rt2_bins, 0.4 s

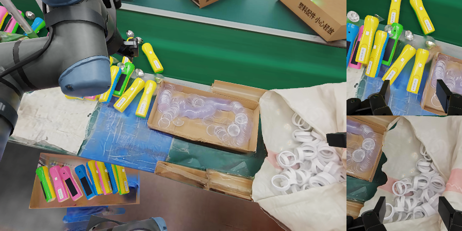R 378 -298 331, 36 -5 -93, 23 -96 14, 69. L 512 298 308, 36 6 -93, 24 -97 3, 62. Camera 147 68 768, 42 8 -90, 20 -98 1

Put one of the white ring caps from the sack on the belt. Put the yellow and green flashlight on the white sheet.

0 129 133 71 106 150 157 54 195 122 72 125 142 154 74
